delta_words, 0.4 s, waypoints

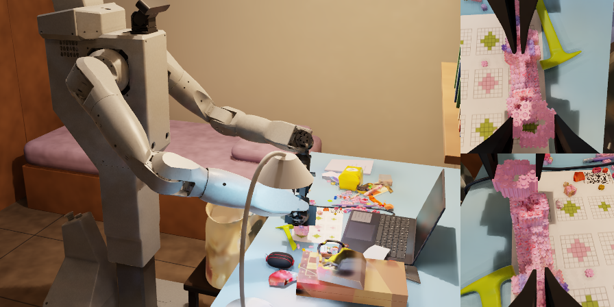R 251 854 1675, 18 58 79, 98 -1 -22, 7. L 251 813 1769, -12 85 -51, -98 -1 21, 35. Base. Camera 905, 0 34 94, 100 0 0

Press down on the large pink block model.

R right 0 tipaway 0 close 1 L right 6 down 7 near 8 cw 1 close 5
